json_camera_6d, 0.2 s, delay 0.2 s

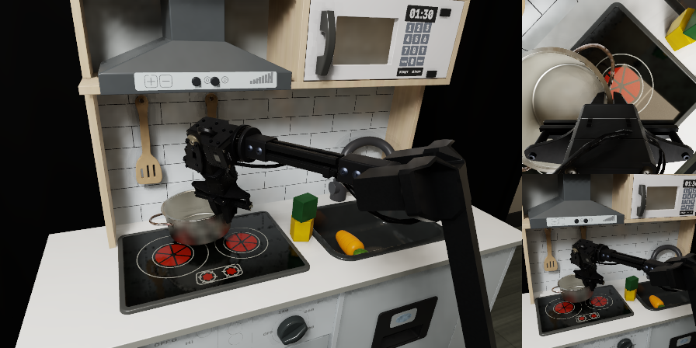R -57 64 571, 13 72 68, 91 19 -37, 9. Camera 419, 4 -92 -40
{"arm": {"position": [-0.057, 0.064, 0.571], "rotation": [0.399, -0.663, 0.634, 0.908, 0.190, -0.373], "gripper": 0.009}}

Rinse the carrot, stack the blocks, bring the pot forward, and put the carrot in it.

{"arm": {"position": [-0.032, 0.083, 0.536], "rotation": [0.394, -0.664, 0.636, 0.912, 0.198, -0.358], "gripper": 0.000}}
